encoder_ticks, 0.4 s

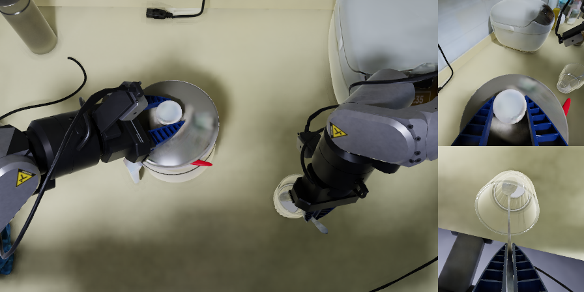R joints 77 -157 -68 -103 58 -63 122, 268 -187 136, -32 7 -94, 19 -97 -14, 7. L joints -23 53 -19 -114 -100 -46 -60, 437 73 229, 45 -76 -47, -86 -50 -1, 44. Camera 167 3 874, 31 -2 -95, -1 -100 2
2929,257,1272,881,2714,1327,3440,7,1786,2655,1836,747,911,1529,1362,44

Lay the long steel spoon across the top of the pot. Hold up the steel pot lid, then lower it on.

2887,314,1265,824,2704,1296,3452,0,1784,2684,1867,741,958,1510,1372,0
